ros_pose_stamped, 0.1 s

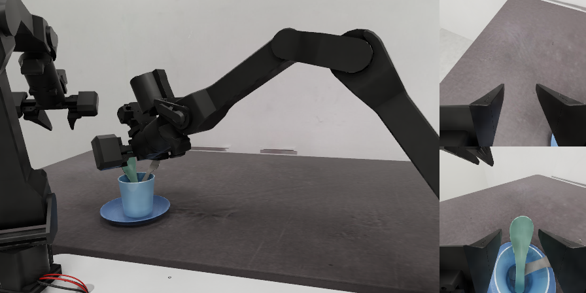R 254 271 127, 53 73 -43, 80 -60 -2, 52. L 294 466 183, 59 27 -76, 43 -90 0, 44. Camera -333 -52 289, 96 20 -21, 20 -98 0
right_pose: {position: {x: 0.2543, y: 0.2714, z: 0.1273}, orientation: {x: -0.758, y: -0.376, z: -0.472, w: 0.245}}
right_gripper: {position: 0.0522}
left_pose: {position: {x: 0.2938, y: 0.4660, z: 0.1834}, orientation: {x: -0.916, y: -0.205, z: -0.337, w: 0.075}}
left_gripper: {position: 0.0441}

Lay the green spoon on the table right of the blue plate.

right_pose: {position: {x: 0.2620, y: 0.2811, z: 0.1176}, orientation: {x: -0.760, y: -0.376, z: -0.470, w: 0.245}}
right_gripper: {position: 0.0539}
left_pose: {position: {x: 0.2940, y: 0.4660, z: 0.1833}, orientation: {x: -0.916, y: -0.205, z: -0.337, w: 0.074}}
left_gripper: {position: 0.0443}
